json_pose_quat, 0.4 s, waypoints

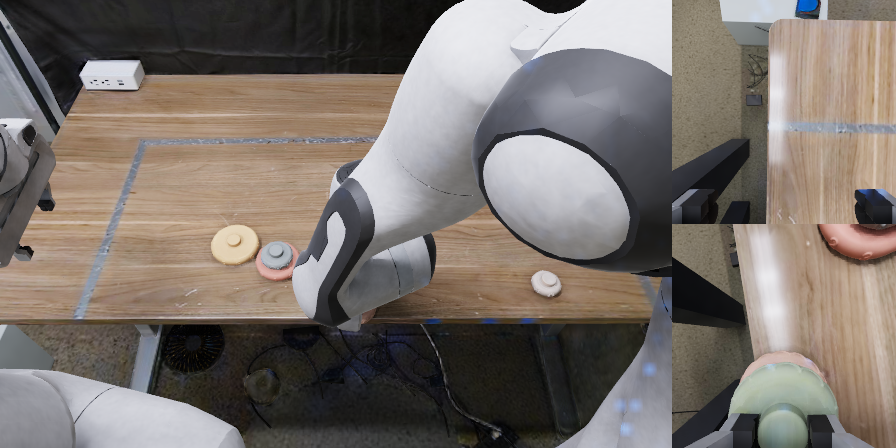R 324 12 63, 0 0 -100, 98 -17 0, 26. L 342 487 224, 0 0 -100, 100 0 0, 77. Camera -98 54 781, 62 -1 -79, -2 -100 0
{"right": {"position": [0.324, 0.012, 0.063], "rotation": [0.001, -0.766, -0.643, 0.000], "gripper": 0.026}, "left": {"position": [0.342, 0.487, 0.224], "rotation": [0.003, 0.707, 0.707, 0.001], "gripper": 0.077}}

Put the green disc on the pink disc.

{"right": {"position": [0.324, 0.014, 0.046], "rotation": [-0.001, -0.825, -0.565, 0.003], "gripper": 0.000}, "left": {"gripper": 0.078}}
